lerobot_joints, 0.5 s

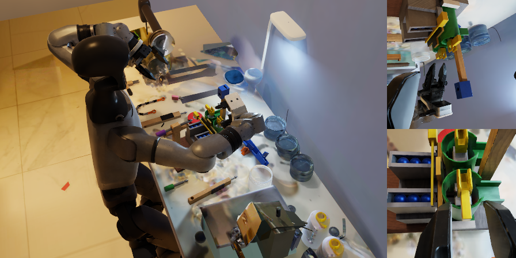R joints -86 -48 69 34 49 10 76, 328 -37 147, -13 73 -67, 99 16 -1, 23. L joints 92 68 110 -42 99 -26 45, 178 192 220, 60 -49 -64, 73 65 20, 69. Camera -43 -771 1028, 22 63 -75, 94 -33 0
{"right_j1.pos": -86.5, "right_j2.pos": -48.1, "right_j3.pos": 69.2, "right_j4.pos": 34.3, "right_j5.pos": 49.3, "right_j6.pos": 9.8, "right_j7.pos": 76.1, "right_grip.pos": 29, "left_j1.pos": 91.8, "left_j2.pos": 68.0, "left_j3.pos": 110.4, "left_j4.pos": -42.0, "left_j5.pos": 99.0, "left_j6.pos": -25.7, "left_j7.pos": 45.1, "left_grip.pos": 85}

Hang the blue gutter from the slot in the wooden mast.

{"right_j1.pos": -89.8, "right_j2.pos": -58.1, "right_j3.pos": 67.0, "right_j4.pos": 20.0, "right_j5.pos": 57.1, "right_j6.pos": 33.0, "right_j7.pos": 59.3, "right_grip.pos": 30, "left_j1.pos": 91.8, "left_j2.pos": 68.0, "left_j3.pos": 110.4, "left_j4.pos": -42.0, "left_j5.pos": 99.0, "left_j6.pos": -25.7, "left_j7.pos": 45.1, "left_grip.pos": 86}
